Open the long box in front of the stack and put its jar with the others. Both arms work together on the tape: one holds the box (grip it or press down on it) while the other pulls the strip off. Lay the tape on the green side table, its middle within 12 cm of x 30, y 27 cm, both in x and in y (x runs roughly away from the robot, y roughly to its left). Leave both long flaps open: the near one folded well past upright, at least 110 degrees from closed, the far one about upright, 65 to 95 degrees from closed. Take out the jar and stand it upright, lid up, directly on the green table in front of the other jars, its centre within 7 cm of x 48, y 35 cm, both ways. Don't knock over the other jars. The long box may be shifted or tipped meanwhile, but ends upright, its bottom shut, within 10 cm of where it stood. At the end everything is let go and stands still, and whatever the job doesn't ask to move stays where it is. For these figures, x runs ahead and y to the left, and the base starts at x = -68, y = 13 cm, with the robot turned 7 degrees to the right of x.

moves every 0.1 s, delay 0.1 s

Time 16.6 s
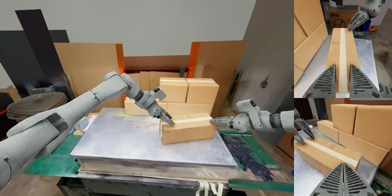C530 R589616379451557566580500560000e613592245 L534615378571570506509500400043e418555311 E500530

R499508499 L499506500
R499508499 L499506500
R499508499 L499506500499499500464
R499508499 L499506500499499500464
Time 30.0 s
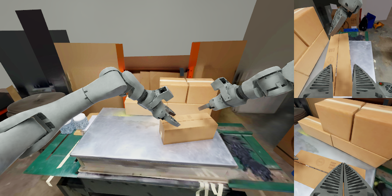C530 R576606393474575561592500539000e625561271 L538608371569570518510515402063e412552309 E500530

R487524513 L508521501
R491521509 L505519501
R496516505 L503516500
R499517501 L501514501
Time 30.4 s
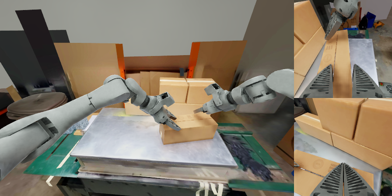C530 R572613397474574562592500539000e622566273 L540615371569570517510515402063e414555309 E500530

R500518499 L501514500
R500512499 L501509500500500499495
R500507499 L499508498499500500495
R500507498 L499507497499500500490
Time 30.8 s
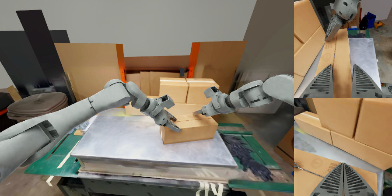C530 R572616397474574562592500539000e622568272 L540617372570569518510516402059e414557309 E500530

R500507498 L499508495498500500493
R500507498 L499508494498500500488
R500507498 L499508493498501501490
R500507498 L500508493497501501491
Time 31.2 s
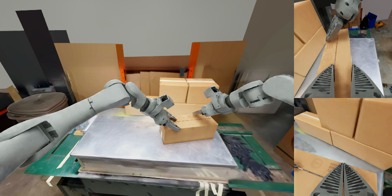C530 R572617397474574562592500539000e622568272 L540617372570569519510517402051e413557309 E500530

R501507498 L499506495498500501495
R501507498e502497500 L499506495498500500495
R501507498 L499505495498500500495
R501507498 L499504495501500501505
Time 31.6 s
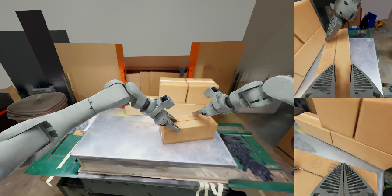C530 R572616397474574562592500539000e623567272 L540618372570569519510517402049e413557308 E500530

R502507498 L499503495504501501500
R502507498 L500500496510501502500
R502507498 L500498496514500502500
R502507498 L500498495517500502500
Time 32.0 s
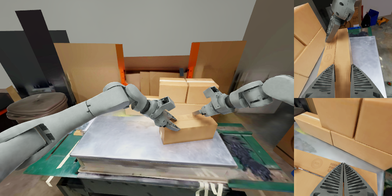C530 R571617397473574562592500539000e623567272 L540617372568568526509527404049e411558307 E500530

R502507498 L500498495517501502500
R502507498 L500499495513501501500
R503507498 L500500496508500500500
R503507498 L501501497504500500516
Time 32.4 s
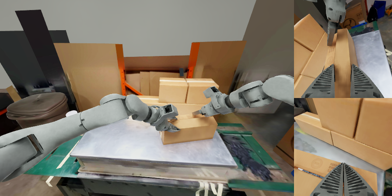C530 R571617397473574562592500539000e623567272 L540616371567563540508547412050e408561304 E500530

R503507498 L501501498501500500516
R503507499 L500502499500500500512
R503507499
R503507498
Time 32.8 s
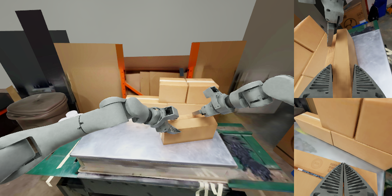C530 R571617397473574562592500539000e623567272 L540616370567562541508549413065e408562303 E500530

R503507498
R503507499
R503507499 L500500502496500499513
R503507498 L500499503493500499513
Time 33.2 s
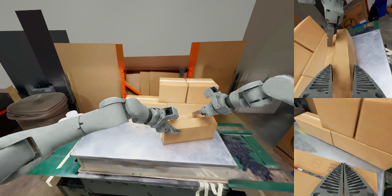C530 R571617397473574562592500539000e623567272 L540616370567562541509548413068e408561303 E500530

R503507498 L501497505486500498507
R503507499 L501494506480500498500
R503507499 L499493509478500498500
R503507498 L500491510478500497500
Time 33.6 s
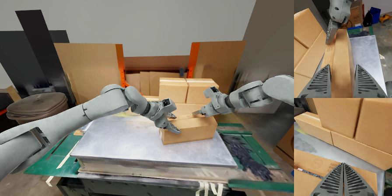C530 R571617397473574562592500539000e623567272 L540615370569569523509524403076e411557307 E500530

R503507498 L501494509484500498500
R503507498 L502495507489500498500
R503507499 L503505500494500499500
R503507499 L502512498
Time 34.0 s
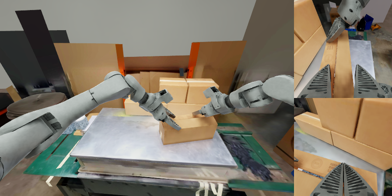C530 R571617397473574562592500539000e623567272 L539614372570571512510507401076e415553311 E500530

R503507498 L503510490
R503507498 L503505485e497513496
R503507499 L502497485e496509496
R503507499 L502495485
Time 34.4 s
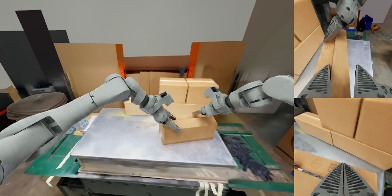C530 R571617397473574562592500539000e623567272 L540615369570570512510507401077e415555310 E500530

R503507498 L502488485
R503507498 L502486482
R503507499 L503487476
R503507499 L503488472
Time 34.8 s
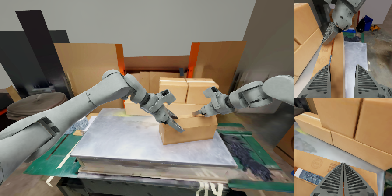C530 R571617397473574562592500539000e623567272 L541609364570570512510507401078e414556309 E500530

R503499497 L504498467
R504492494 L504506466
R503486494 L504512469e494509494
R503481497 L504513475e493505495
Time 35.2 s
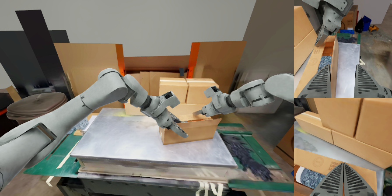C530 R571615395473575561592501539000e623566272 L542608352570570512510506401078e413559307 E500530

R502487499 L500507490
R503494501 L500503496
R502499501 L500502500
L500502500
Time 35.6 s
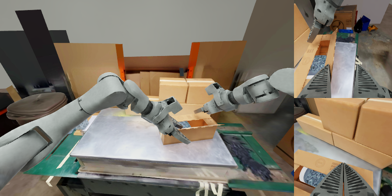C530 R572611395474575561592500539000e624564272 L543610347570570511510506401078e412560306 E500530

hold
hold
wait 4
R501503492
R502505483
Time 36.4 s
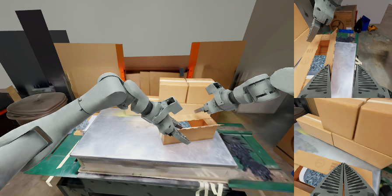C530 R572610394474574562592500539000e625563271 L543610347570571511510506401078e411560306 E500530

R503511470
R505516461 Le495490502
R506519465e512486463 Le494487502
R505524470496500499500e502505476 L499496507
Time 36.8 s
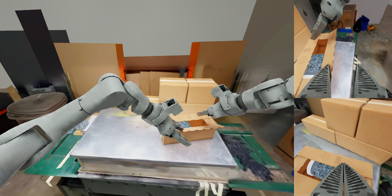C530 R573608385473572564592499539000e630557259 L543611346570571510510505401078e411559306 E500530

R501536480495500500500
R499536493496500500500
R496525509 Le494487502
R497515519e485538516 Le494484502
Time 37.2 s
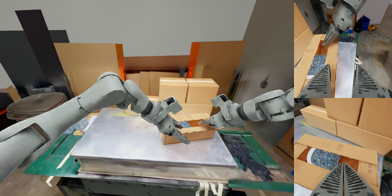C530 R574620379474576560592500539000e630560255 L543611346570571511509505401078e410557307 E500530

R497502521e483538518 L498497506
R492500514
R495489511 L500502499
R498479509 L500502499e495488501
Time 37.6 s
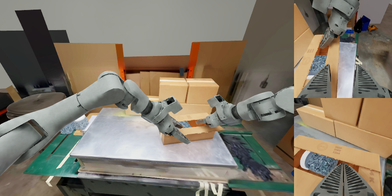C530 R573622385474575561592500539000e625569261 L542610347570571511510506401078e409554307 E500530

R499476511 Le495486502
R498476514 L499497505
R497481517
R496486519 L500502499
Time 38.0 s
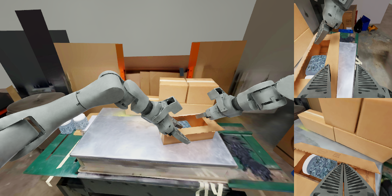C530 R572613389474575561592500539000e624568268 L543610347570571511510506401078e409550308 E500530

R497491518 L499496503499500500484
R498491518e498491515 L499489508499500500484e498481504
R499493503e507486500 L498482515499499500493e499475506
R503487492 L495476523
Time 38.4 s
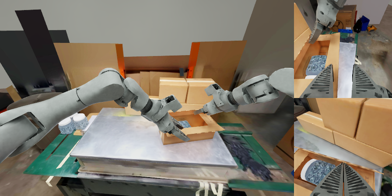C530 R571612393474575560592501539000e622567273 L542608349570571510510504401060e409547308 E500530

R502492485501497500500 L491484527500497501460
R500500483499494500500 L488495528499496501460
R495501488499490500500 L483505532498495503460
R491501492500486499500 L480509536498494503483
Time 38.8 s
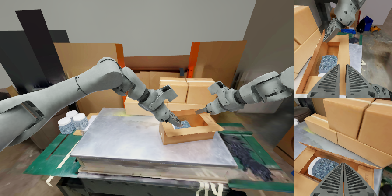C530 R570608387468575558588501547000e627561268 L537604361568573513515503401005e410540310 E500530

R487500493500483500500 L480509538499494503495
R486497494501482500500 L481509536499494503500e505486505
R490495497501486501500e498501505 L486506527499496502500e505487505
R492495499501489501500e496505506 L491501521500497501500
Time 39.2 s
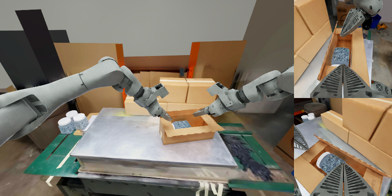C530 R565607384456575550575500566000e627559268 L529608374563576517523502403000e411537311 E500530

R493500499500495501500 L496500511
R496502500 L499500503
R498501501
hold
